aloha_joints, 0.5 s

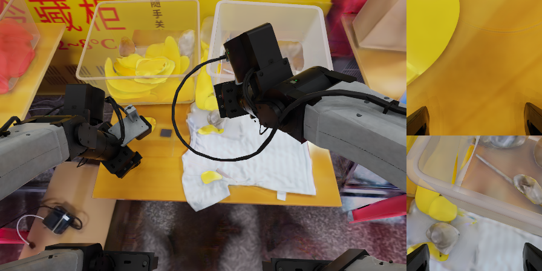R joints 33 87 60 -24 16 11, 363 -55 144, 66 9 -75, 24 -97 9, 77. L joints 2 81 37 -29 6 45, 264 223 19, 28 -10 -95, -67 -73 -13, 76. Camera 48 9 551, 45 3 -89, 4 -100 -2
[0.038, 1.408, 0.637, -0.510, 0.110, 0.786, 0.77, 0.570, 1.518, 1.056, -0.425, 0.284, 0.184, 0.78]

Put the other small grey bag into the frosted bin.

[0.015, 1.545, 0.844, -0.657, 0.091, 1.181, 0.79, 0.727, 1.714, 0.939, -0.081, 0.549, 0.525, 0.79]
